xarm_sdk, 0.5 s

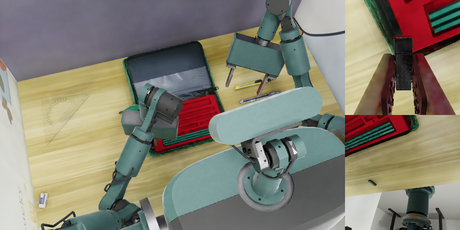R 376 -200 194, -32 38 -87, -53 -83 -18, 86. L 359 93 73, -1 0 -100, -46 -89 1, 10. Camera -129 213 1196, 43 -16 -89, -35 -94 0
right.set_servo_cartesian([375.8, -199.9, 193.6, -168.6, 27.7, -27.0])
right.set_gripper_position(850)
left.set_servo_cartesian([359.3, 92.7, 73.2, 179.6, 0.2, -27.5])
left.set_gripper_position(97)

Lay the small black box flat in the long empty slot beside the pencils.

right.set_servo_cartesian([375.8, -199.9, 193.7, -168.6, 27.7, -27.1])
left.set_servo_cartesian([379.5, 6.8, 74.7, 179.6, -0.2, -68.4])
left.set_gripper_position(0)
